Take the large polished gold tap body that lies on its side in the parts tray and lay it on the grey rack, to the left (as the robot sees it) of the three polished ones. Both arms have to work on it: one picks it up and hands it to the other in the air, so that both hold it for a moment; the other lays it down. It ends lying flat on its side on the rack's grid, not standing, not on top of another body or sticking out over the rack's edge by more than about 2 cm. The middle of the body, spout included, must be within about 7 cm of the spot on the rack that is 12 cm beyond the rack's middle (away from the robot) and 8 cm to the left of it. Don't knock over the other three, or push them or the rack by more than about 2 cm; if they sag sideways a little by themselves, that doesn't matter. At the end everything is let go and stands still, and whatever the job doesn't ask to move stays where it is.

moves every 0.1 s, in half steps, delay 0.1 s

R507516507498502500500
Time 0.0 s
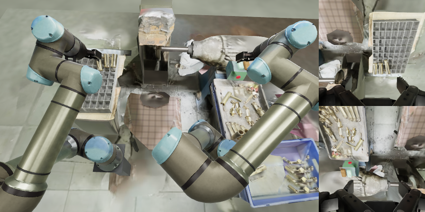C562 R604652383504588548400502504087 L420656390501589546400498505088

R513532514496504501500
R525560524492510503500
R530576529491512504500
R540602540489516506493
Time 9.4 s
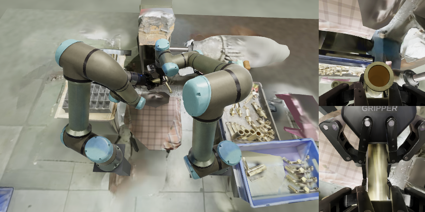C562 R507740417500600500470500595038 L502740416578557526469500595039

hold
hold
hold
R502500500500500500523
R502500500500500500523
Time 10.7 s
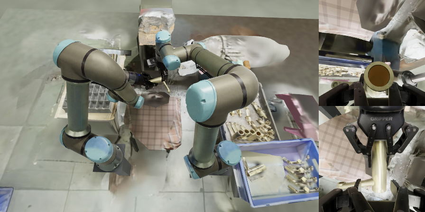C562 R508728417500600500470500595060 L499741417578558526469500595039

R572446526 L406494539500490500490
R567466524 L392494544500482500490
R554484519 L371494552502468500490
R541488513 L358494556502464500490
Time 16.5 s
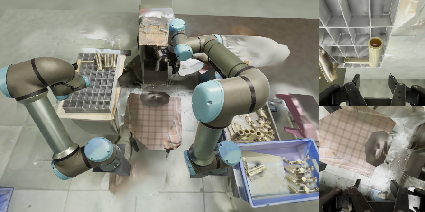C562 R524715422500600500470500595060 L346747462503558582400500503061

hold
hold
hold
hold
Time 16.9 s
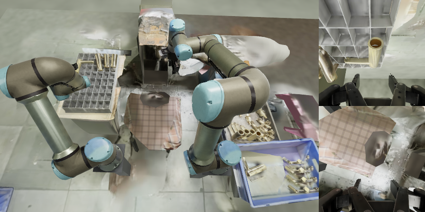C562 R524715422500600500470500595060 L346747462503558582400500503061

done
